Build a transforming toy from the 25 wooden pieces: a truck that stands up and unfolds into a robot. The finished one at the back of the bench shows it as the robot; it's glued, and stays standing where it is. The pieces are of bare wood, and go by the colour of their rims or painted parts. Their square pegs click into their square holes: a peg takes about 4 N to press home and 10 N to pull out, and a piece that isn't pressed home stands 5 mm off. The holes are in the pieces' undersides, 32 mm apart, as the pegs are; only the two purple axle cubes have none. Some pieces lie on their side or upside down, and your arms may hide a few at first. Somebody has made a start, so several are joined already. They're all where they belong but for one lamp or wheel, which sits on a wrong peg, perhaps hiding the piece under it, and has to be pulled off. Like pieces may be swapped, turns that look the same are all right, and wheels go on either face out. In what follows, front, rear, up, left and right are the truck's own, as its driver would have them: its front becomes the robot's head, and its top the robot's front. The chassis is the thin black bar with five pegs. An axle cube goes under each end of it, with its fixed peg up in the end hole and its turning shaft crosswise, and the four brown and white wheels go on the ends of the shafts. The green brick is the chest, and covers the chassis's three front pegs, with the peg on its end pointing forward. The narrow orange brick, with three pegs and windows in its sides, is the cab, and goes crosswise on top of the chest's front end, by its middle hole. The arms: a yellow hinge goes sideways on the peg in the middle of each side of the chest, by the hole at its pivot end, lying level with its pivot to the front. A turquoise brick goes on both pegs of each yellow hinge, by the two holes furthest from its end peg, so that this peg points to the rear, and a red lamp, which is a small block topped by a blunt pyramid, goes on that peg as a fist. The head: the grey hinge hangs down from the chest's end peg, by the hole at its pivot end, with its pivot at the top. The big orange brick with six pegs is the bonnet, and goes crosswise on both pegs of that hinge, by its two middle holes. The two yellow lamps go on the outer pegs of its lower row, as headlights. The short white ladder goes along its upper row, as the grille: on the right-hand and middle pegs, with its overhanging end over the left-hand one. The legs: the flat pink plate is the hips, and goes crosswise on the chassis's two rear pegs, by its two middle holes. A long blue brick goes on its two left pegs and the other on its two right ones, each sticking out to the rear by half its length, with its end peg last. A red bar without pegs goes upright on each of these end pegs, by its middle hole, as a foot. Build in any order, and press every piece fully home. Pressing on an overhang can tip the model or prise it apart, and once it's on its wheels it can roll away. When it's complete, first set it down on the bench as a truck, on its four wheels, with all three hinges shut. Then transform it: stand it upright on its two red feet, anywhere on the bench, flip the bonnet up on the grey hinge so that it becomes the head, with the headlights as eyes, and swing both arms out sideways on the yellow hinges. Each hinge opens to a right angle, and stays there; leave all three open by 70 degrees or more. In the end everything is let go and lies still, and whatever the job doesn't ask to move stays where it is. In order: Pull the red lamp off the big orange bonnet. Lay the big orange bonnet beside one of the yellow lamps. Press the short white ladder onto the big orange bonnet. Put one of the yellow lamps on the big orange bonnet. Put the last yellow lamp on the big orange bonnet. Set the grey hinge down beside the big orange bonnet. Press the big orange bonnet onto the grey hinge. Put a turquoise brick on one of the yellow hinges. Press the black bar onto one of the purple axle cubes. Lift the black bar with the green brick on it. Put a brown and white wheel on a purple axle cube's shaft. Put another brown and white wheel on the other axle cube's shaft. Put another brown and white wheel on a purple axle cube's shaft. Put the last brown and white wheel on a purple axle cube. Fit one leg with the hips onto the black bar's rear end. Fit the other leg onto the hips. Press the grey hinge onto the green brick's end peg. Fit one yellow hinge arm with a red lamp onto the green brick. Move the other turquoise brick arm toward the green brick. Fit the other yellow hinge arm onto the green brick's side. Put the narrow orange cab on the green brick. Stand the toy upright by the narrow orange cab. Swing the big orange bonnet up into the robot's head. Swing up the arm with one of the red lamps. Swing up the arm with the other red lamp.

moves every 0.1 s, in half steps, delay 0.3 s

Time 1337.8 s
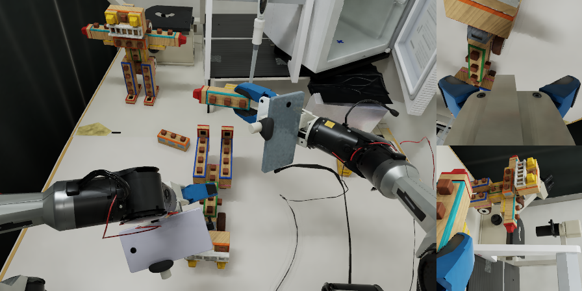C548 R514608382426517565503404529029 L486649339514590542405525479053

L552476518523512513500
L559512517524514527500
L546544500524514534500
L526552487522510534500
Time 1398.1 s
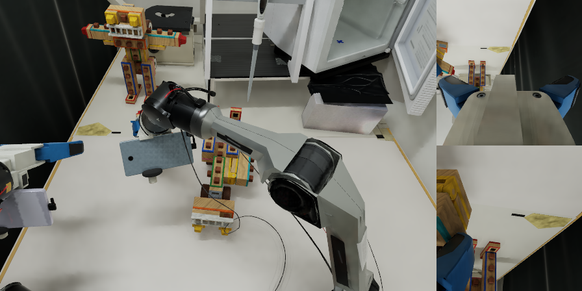C548 R460645388473582550407490465029 L412626357484564575401493485047

R472534481503496488490
R480524488505498491490
R492504499506500495490
R497500505506500498490
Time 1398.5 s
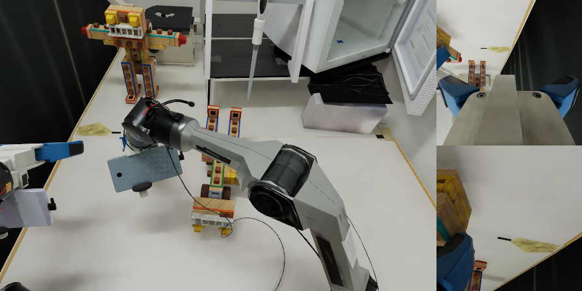C548 R454655382477586546408497461029 L412626357484564575401493485047

R497500510
R497504510506500498490
R496508508
R496500508
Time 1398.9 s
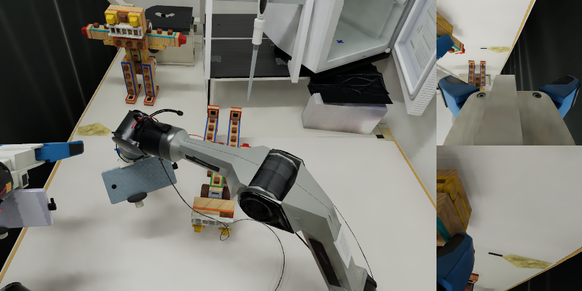C548 R452660380480586546409500459029 L412626357484564575401493485047

R497498510
R499496511506500501490
R498500514506500501490
R500502513506500501490
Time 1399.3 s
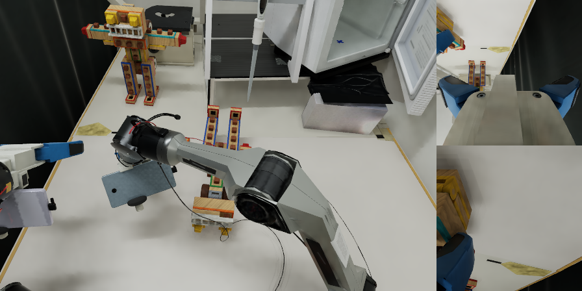C548 R451663379481587546409501459029 L412626357484564575401493485047

R500498513506502501490
R501498512
R501496512
R501498512
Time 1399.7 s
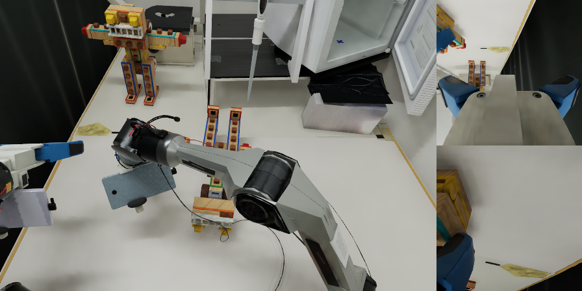C548 R451664379480587546409501459029 L412626357484564575401493485047

R503498510
R503496510
R503496510
R503498508
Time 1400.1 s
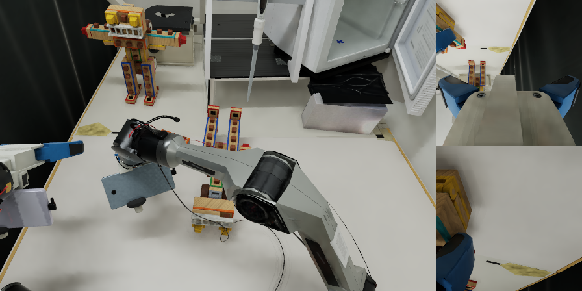C548 R451664380480586547409501460029 L412626357484564575401493485047

R502498506
R502498503
hold
hold
